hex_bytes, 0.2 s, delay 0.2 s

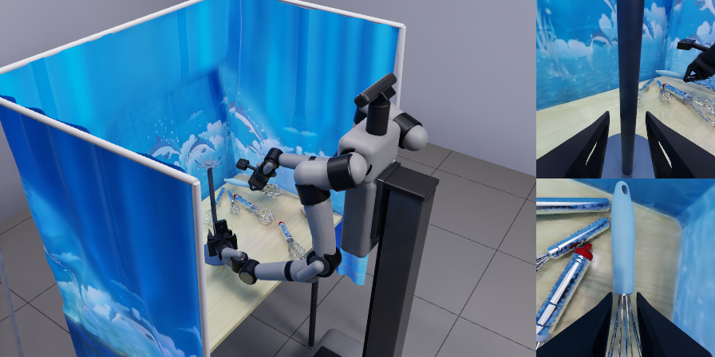R -58 1320 1873, -34 84 42, 42 -27 87, 28. L -185 1269 1526, -34 1 94, 94 -4 34, 42. Camera 1378, 0 56 83, 100 0 0

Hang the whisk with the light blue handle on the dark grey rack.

7D87F078B8078027FFFFF8008008008008008008A6
